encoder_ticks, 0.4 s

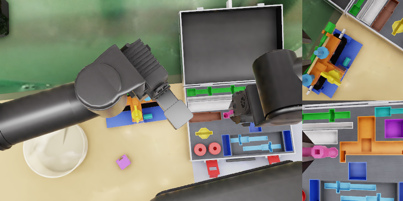R joints -68 -52 103 -132 107 -76 15, 226 -203 114, 0 1 -100, -99 15 0, 14. L joints -61 33 -89 -117 -29 20 -87, 328 30 196, 0 0 -100, -44 90 0, 26. Camera 190 50 904, 15 -3 -99, -22 -98 0
1271,1459,3216,551,3261,1181,2224,14,1348,2426,1032,714,1713,2277,1059,26

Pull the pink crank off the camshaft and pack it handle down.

1239,1465,3252,555,3241,1204,2238,0,1346,2423,1026,714,1712,2277,1053,24
